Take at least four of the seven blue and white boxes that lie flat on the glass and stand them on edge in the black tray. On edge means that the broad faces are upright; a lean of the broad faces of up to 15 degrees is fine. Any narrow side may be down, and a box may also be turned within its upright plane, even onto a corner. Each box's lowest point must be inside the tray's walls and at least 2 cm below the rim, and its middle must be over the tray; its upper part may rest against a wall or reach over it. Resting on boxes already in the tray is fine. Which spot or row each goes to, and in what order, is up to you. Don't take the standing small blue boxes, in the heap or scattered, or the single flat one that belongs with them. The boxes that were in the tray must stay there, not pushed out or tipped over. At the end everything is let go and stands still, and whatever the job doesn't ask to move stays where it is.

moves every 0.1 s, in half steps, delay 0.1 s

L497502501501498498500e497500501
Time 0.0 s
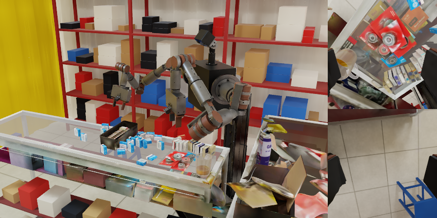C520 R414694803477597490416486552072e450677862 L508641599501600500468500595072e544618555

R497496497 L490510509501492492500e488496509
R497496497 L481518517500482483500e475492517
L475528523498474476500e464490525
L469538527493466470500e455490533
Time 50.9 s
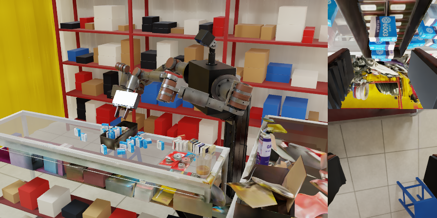C520 R414694803477597490416486552072e450677862 L434662673470576443589501454048e505603656

done
